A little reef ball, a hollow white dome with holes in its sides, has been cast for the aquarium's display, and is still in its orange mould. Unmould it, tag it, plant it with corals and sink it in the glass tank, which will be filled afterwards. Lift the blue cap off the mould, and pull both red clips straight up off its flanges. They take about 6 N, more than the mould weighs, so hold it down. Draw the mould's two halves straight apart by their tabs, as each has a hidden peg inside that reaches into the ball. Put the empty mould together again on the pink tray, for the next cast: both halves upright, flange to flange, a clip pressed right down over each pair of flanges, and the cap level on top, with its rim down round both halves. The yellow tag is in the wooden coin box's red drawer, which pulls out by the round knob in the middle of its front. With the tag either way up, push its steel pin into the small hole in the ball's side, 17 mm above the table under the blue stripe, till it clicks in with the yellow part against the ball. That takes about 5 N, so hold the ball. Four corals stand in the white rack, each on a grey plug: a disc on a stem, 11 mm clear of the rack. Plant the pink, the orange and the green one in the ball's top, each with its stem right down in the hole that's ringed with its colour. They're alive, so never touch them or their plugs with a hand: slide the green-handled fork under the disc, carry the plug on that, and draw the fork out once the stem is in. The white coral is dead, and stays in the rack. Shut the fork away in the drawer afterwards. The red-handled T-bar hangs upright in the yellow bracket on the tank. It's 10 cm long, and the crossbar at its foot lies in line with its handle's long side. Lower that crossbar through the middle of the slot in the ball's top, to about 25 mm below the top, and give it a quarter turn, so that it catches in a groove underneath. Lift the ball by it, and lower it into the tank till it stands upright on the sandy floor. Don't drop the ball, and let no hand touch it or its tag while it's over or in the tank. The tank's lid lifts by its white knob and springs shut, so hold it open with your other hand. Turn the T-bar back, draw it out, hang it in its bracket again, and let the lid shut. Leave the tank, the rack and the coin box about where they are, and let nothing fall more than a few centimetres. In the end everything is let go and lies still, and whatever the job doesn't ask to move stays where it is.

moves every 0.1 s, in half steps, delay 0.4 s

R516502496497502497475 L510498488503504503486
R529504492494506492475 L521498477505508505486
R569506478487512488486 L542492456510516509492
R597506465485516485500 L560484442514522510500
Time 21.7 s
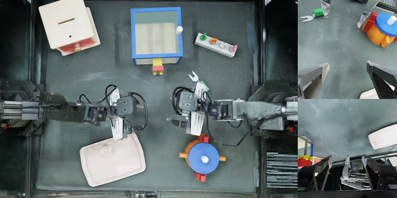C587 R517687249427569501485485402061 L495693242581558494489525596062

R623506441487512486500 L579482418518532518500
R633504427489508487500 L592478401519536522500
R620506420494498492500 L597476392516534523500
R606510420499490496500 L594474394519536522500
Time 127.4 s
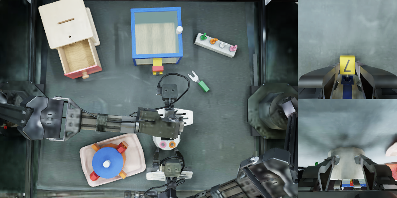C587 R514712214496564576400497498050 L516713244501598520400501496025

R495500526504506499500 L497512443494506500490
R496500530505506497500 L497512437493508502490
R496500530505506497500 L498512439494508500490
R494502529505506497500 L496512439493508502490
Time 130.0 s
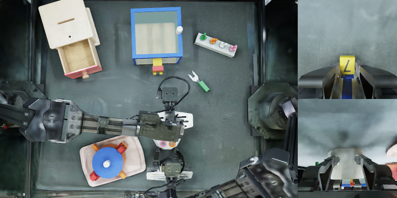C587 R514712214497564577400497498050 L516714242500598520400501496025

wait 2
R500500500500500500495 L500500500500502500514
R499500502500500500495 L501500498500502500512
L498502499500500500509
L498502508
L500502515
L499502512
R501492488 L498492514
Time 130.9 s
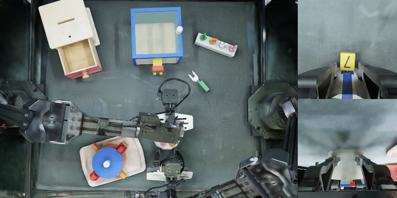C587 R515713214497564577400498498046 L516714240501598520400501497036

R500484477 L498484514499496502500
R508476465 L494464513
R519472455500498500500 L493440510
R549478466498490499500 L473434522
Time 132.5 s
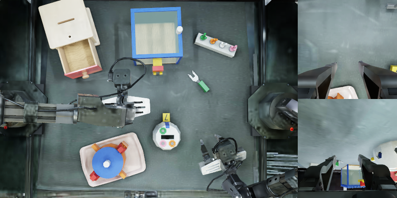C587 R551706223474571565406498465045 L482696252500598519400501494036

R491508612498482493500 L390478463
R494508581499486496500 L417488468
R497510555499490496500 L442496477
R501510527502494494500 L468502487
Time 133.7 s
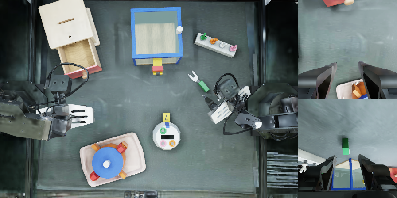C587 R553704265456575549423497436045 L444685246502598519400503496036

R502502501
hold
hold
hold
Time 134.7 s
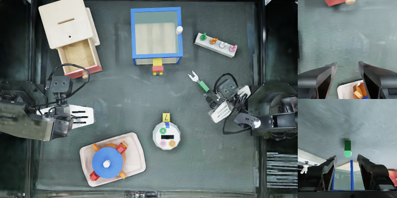C587 R554705265458576550423500436042 L444686246500598519400501496036

R476520510
R481514507
R484506504
R487498503
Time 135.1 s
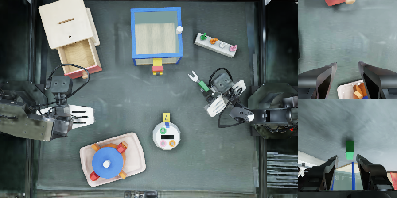C587 R551710270459576549424500435037 L444686246500598519400501496036

R489496501
R489494501
R489494501
R489494501
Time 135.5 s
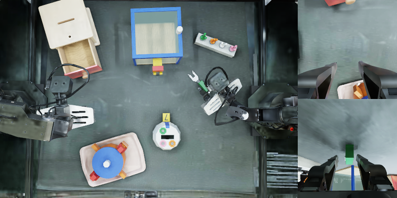C587 R550713271458577549424501435037 L444686246500598519400501496036

R492496500
R496498499
hold
hold
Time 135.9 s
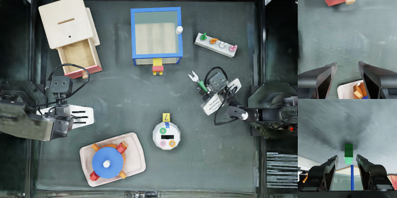C587 R549713271458576549424500435037 L444686246500598519400501496036

hold
R500498500500500500463
R500500500500498500463
R502500501500500500478
R500498500500500500486
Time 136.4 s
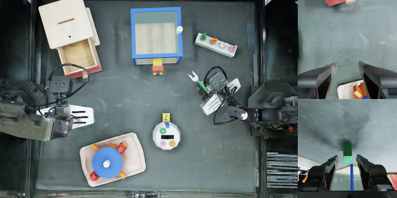C587 R548712271458576549424499435037 L444686246500598519400501496036

R500500500500500500486
R502500501500500500486
R499486502
R501474502500502500490
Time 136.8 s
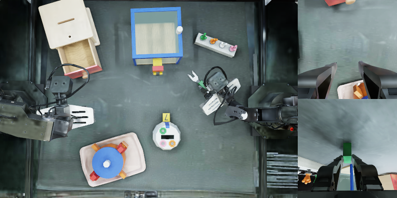C587 R548712271457576549424499435015 L444686246500598519400501496036

R502460521500526500490
R504450538498548499490
R505450555498572499490
R505454564498584501490
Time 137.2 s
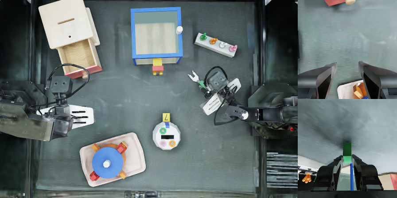C587 R548711271457576549424500435015 L444686246500598519400501496036

R504464559499580502490
R503474555500570500490
R500502544500546500490
R500528535500524500490
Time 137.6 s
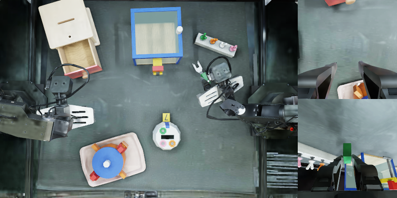C587 R548702279474576559408499460015 L444686246500598519400501496036

R497534524500508500490
R495530517
R497516510
R499508504
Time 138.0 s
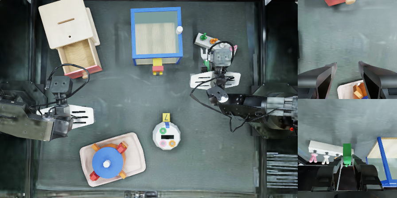C587 R548700288497576565400499497015 L444686246500598519400501496036

hold
hold
hold
hold
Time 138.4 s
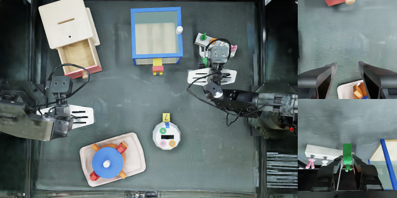C587 R548704291499576565400499499015 L444686245500598519400501496036

R501502504
R501502511
R501502517
R500500521
R500500523500496500490
R497498524
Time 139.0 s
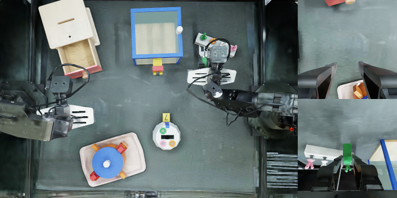C587 R547704291498576565400499499015 L444686245500598519400501496036

R499498525
R500498523500496500490
R498498522
R498500522498496499490
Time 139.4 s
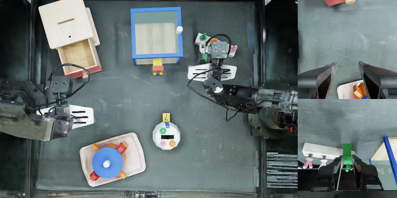C587 R548705295498576565400499499015 L444686245500598519400501496036

R498500520
R497498520
R495496511
R494496507
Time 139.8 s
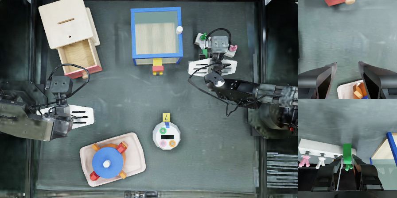C587 R548705299497576565400498497015 L444686245500598519400501496036

R495492503502498501490
R495488503
R495480503501498504490
R497474503
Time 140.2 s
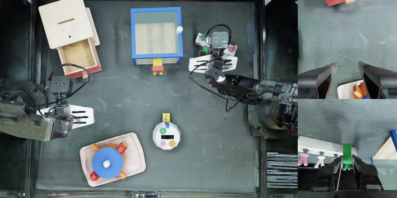C587 R548705301497577564400499496015 L444686245500598519400501496036

R498470501502500507490
R498468501502500507490
R495454496
R493438490499498502490
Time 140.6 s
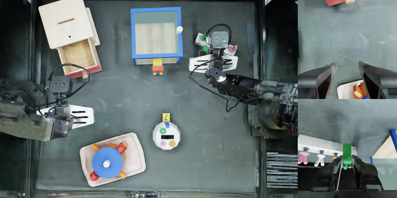C587 R548704302496577564400499495015 L444686245500598519400501496036

R481442464499492502490
R470454437501488504490
R455470400501480504490
R447476379499476502490
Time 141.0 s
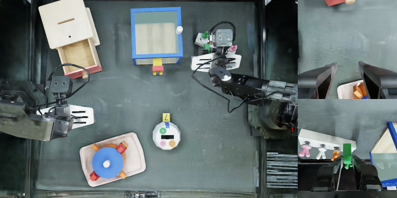C587 R549698302495576565400497495015 L444686245500598519400501496036

R442478365499474502490
R443478363499476504490
R443480361499474502490
R447482364499474502490
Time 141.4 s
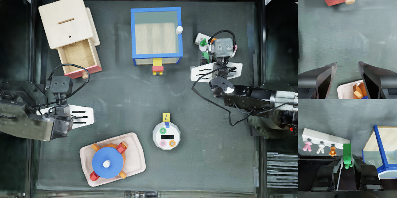C587 R545692290490576564401497488015 L444686245500598519400501496036

R447482363499474502490
R446482360499476502490
R446482358498476501490
R446482360498476501490
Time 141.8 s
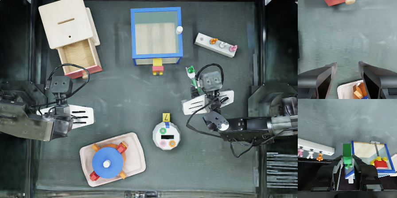C587 R537689269481576562403496475015 L444686245500598519400501496036

R451482366498476501490
R453482371499476502490
R466490399499482502490
R475500426499486502490
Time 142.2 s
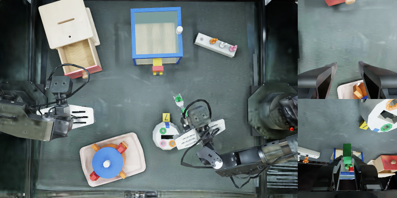C587 R527687243471576558409496460015 L444686245500598519400501496036

R484512460498492501490
R491520479
R495512488
R496502491
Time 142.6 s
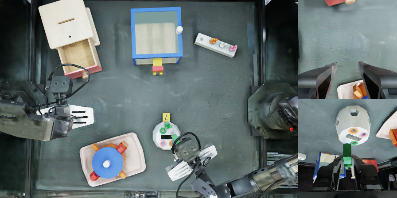C587 R520686223465576554414496449015 L444686245500598519400501496036

R500498494
R500496494
R500496494
R500496494
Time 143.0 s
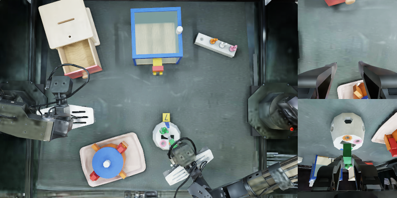C587 R519689220464577553415496448015 L444686245500598519400501496036

R502496494
R501498496
R501496498
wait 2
R499502498496506505490
R499506498493512509490
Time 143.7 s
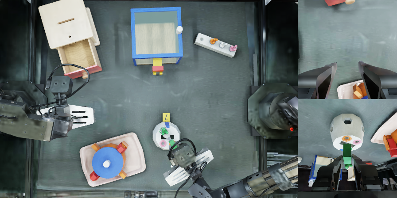C587 R519689220463577553415496447015 L444686245500598519400501496036

R499510498496510505490
R499514498
R500520500503498497490
R498522499504498495490
R500522500504496493490
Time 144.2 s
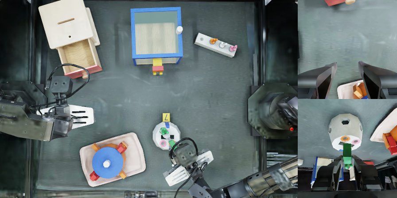C587 R518689220463577552413491451015 L444686245500598519400501496036

R500522500506496493490
R500520500506496493490
R500518500504496495490
R499512502
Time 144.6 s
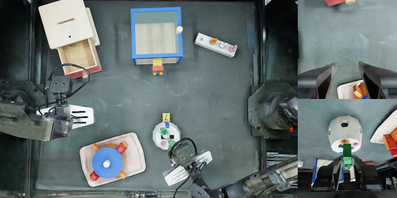C587 R518691219463577552413491451015 L444686245500598519400501496036

R500508500
R501508502
R501508502
R501508502
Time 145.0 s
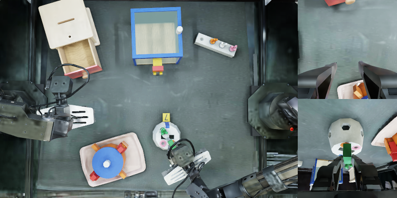C587 R518693219464576553414494450015 L444686245500598519400501496036

R501504502
hold
hold
hold
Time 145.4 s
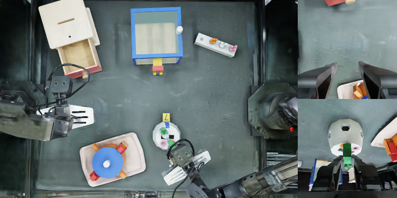C587 R518694219464577553414494449015 L444686245500598519400501496036

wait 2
R502500499
R504502495
R507500490
R509500484
R510500480
R508498479
R508496477
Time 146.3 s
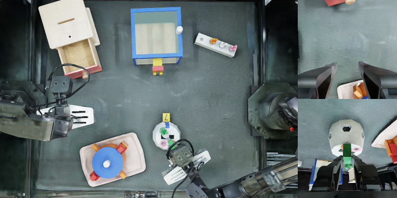C587 R518694219464576554414496449015 L444686245500598519400501496036

R512496472
R519488462
R524480451498502501490
R524462465497508503490
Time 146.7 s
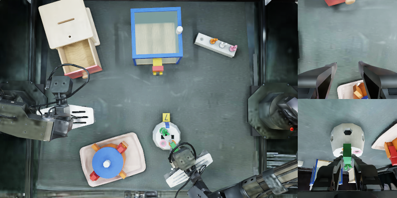C587 R520695217465576554414497448015 L444686245500598519400501496036

R523450486497514503490
R534440534497522503490
R546436567496528505490
R565456601497532503490
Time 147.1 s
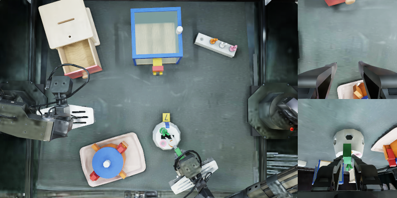C587 R524694212466576555414498449015 L444686245500598519400501496036

R576476621498532501490
R583498632500532500490
R584512630500530500490
R585526626498526499490
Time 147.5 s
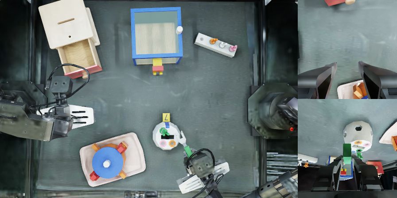C587 R530686215471576558410498457015 L444686245500598519400501496036

R585532626498526499490
R583538625500528500490
R583540625500528500490
R581542618500530500490
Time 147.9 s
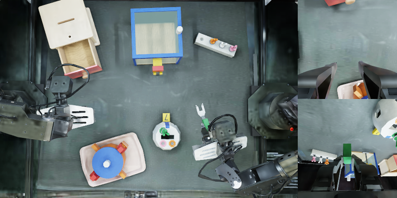C587 R544684237482576562403498474015 L444686245500598519400501496036

R578542613500530500490
R562534588501528498490
R548528565501526498490
R529536545501516498490
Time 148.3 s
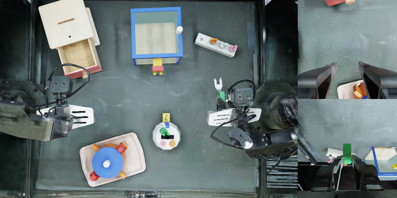C587 R560691262493577564400498492015 L444686245500598519400501496036

R516548538501510498490
R508546525
R505538518
R505524512
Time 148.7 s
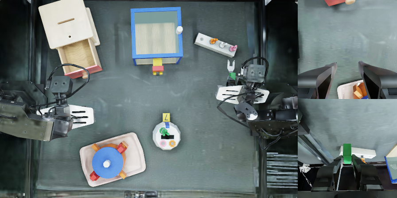C587 R570697277503576564400497508015 L444686245500598519400501496036

R505514505
R505506504
R506506502
R508504502
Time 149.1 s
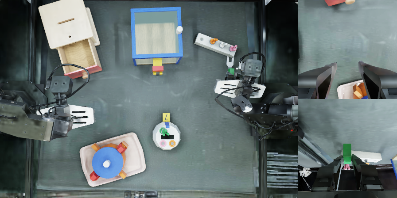C587 R571703281505576564401497511015 L444686245500598519400501496036

R506504502
R504504501
R504502501
hold
hold
